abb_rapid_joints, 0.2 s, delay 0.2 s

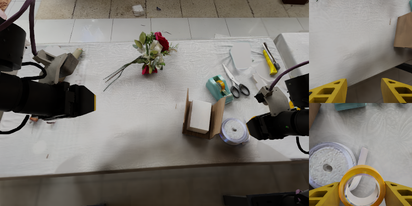R joints 13 65 40 -46 0 -1, 223 -255 77, 31 8 -95, 26 -97 1, 47. L joints -4 73 68 -68 28 -5, 247 214 193, 22 -49 -84, -11 -87 48, 38. Camera 71 76 556, 44 -5 -90, -6 -100 3
T_ROB_R: MoveAbsJ [13.5,64.6,39.7,-46.5,0.0,-1.3], vmax, fine, tool0;
T_ROB_R: g_MoveTo 47.1;
T_ROB_L: MoveAbsJ [-4.0,72.6,67.5,-68.1,28.1,-5.0], vmax, fine, tool0;
T_ROB_L: g_MoveTo 38.2;

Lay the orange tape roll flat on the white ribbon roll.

T_ROB_R: MoveAbsJ [20.9,66.7,43.0,-47.1,-4.5,-13.7], vmax, fine, tool0;
T_ROB_R: g_MoveTo 42.7;
T_ROB_L: g_MoveTo 39.0;
